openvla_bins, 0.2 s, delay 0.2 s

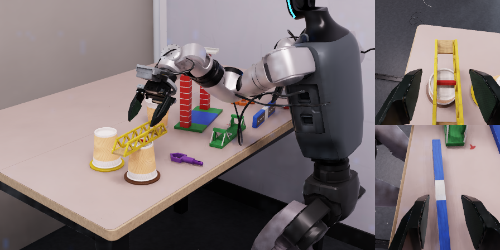R 235 -80 1565, -39 89 -24, -85 -25 47, 37. L -101 -12 1170, -42 81 -40, -85 -20 48, 56. Camera 564, 1 -93 -37

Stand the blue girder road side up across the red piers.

128 129 128 128 127 128 119 128 128 128 128 128 128 177
